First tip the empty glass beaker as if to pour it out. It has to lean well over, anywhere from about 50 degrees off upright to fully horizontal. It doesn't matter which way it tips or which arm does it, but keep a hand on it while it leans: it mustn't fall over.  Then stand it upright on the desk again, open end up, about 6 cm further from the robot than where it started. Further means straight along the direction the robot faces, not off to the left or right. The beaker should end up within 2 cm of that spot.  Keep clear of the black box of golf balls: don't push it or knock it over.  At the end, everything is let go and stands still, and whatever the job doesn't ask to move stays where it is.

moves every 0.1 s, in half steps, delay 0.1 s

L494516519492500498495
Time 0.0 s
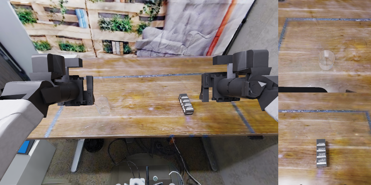C546 R572599337498568574600499504073 L448597333501567574600498500073

L489532538485498495495
L484560562471498493487
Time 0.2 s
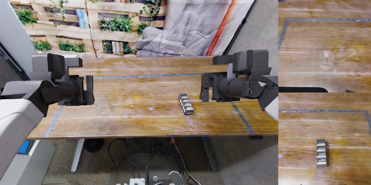C546 R572599337498568574600499504073 L447596334501568574600498501068

L481588571461496490495
L484606568455498489486
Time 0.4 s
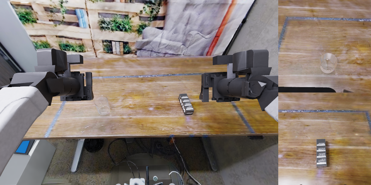C546 R572599337498568574600499504073 L445600341500571570600497502059

L485614556452498486500
L490600541456498487488
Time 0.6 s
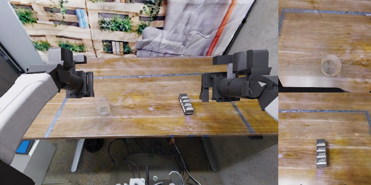C546 R572599337498568574600499504073 L443610349501580560600495504045

L493588531462498489500
L498568514467498490493
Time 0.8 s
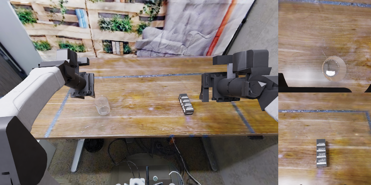C546 R572599337498568574600499504073 L442617354503585553600493506040

L501556504474498490500
L501542496479498492500
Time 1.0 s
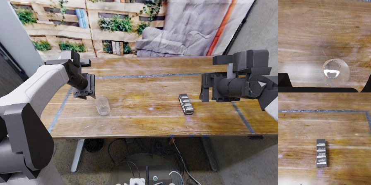C546 R572599337498568574600499504073 L441619356503587550600493506043

L503534490481498492500
L503528489485498494500
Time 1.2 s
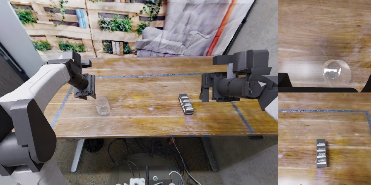C546 R572599337498568574600499504073 L441621356504588547599492506043

L504524487487500494500
L504524487487500494500
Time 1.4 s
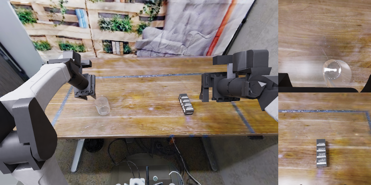C546 R572599337498568574600499504073 L441621357505588547599492506042

L504524487487498496500
L504524487489498497500
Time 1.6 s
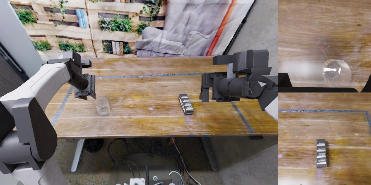C546 R572599337498568574600499504073 L441621356505588546599491506042

L504524487489498497500
L503522489489500497500
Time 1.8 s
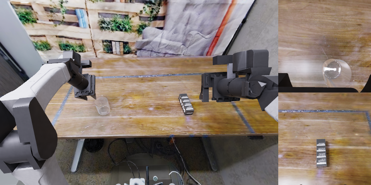C546 R572599337498568574600499504073 L441622356505589546599491507042

L503518490492500498500
L502508494
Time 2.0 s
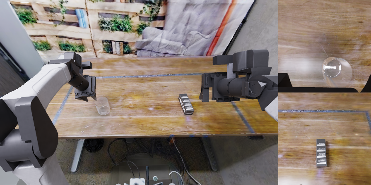C546 R572599337498568574600499504073 L442624355506591542599490507042

hold
hold
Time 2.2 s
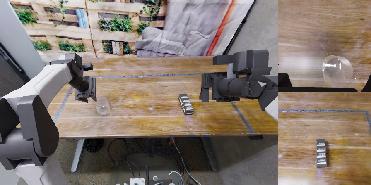C546 R572599337498568574600499504073 L442624355506591541599490507042

L500496500
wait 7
L498524514
L495550530
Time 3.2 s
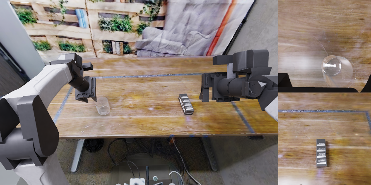C546 R572599337498568574600499504073 L442625355506591541599490507042

L497554532
L497568539
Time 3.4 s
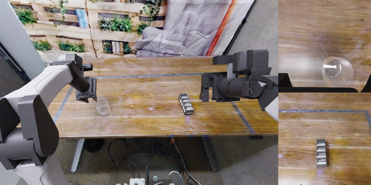C546 R572599337498568574600499504073 L441626356506590543599490507042

L499580537
L499574531496500499495
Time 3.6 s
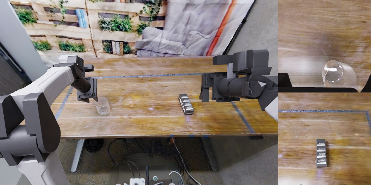C546 R572599337498568574600499504073 L441630359506590543599490507042

L501564525496500499495
L501544519498500499491
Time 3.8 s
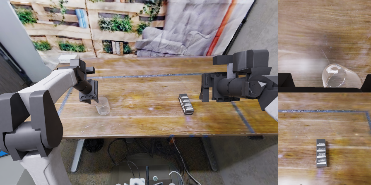C546 R572599337498568574600499504073 L441634360506590542599490507037

L502534515500500500495
L502528509498500499495
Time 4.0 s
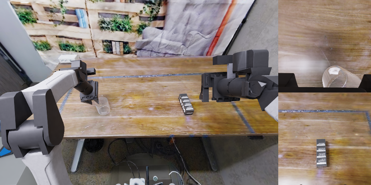C546 R572599337498568574600499504073 L441636362506590543599490507025

L503528505498500499491
L503528503496502499491
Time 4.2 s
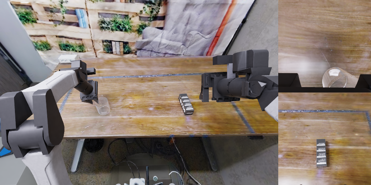C546 R572599337498568574600499504073 L441636362506590544599490508021

L503528503496502499491
L501524502496500501494
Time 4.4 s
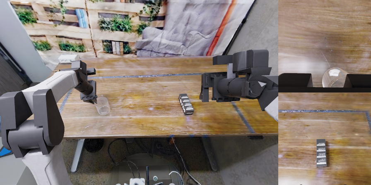C546 R572599337498568574600499504073 L441636362506590544599490507016

L501524502496500501491
L501524502496500501495
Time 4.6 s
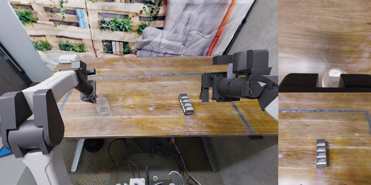C546 R572599337498568574600499504073 L441637362506590544599490507005

L498522501496500501495
L500516500496500501495
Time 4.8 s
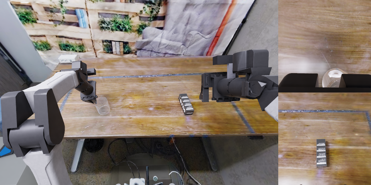C546 R572599337498568574600499504073 L441637363506590544599490508005

L500516500496500501495
L500516500496500501505
L501504498
L500490500
L502468501495500511500
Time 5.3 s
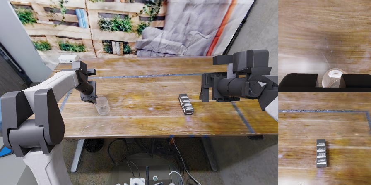C546 R572599337498568574600499504073 L441637363506590543599490508005

L502446499496500520500
L506426500495500536500
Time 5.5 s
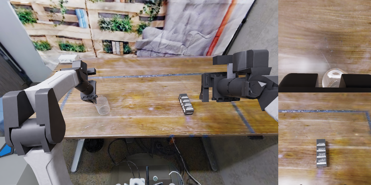C546 R572599337498568574600499504073 L441637363505591542599491508005

L510412501498502548500
L508416502498500556500
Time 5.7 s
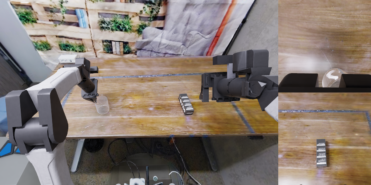C546 R572599337498568574600499504073 L442631364495591541600502507005

L503428497497498560500
L495448488492496562500
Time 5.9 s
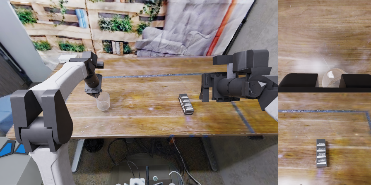C546 R572599337498568574600499504073 L445627365488590542599511505005

L488458486491494564500
L487462488493494565500
